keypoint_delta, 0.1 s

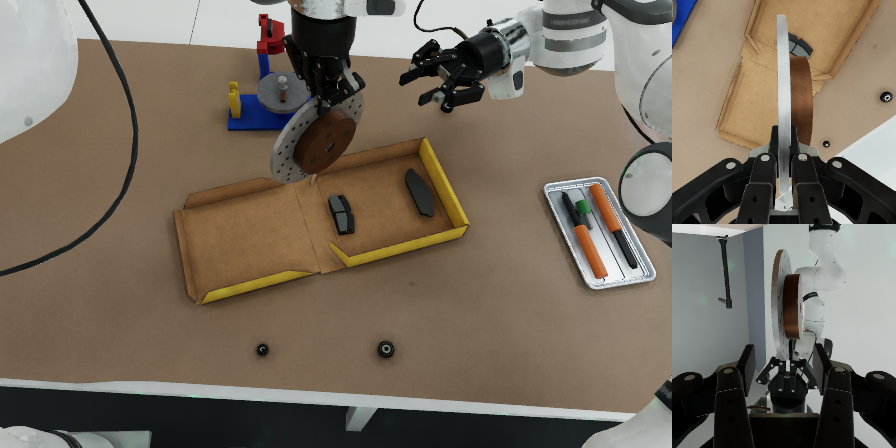R 151 581 581, -84 0 -55, 55 0 -84, 49. L -2 508 472, -2 100 -1, 68 1 -74, 10. Camera 837, 3 87 49, 100 -4 0

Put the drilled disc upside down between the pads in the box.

R500500500497500504502500497 L509499513488500503519500499
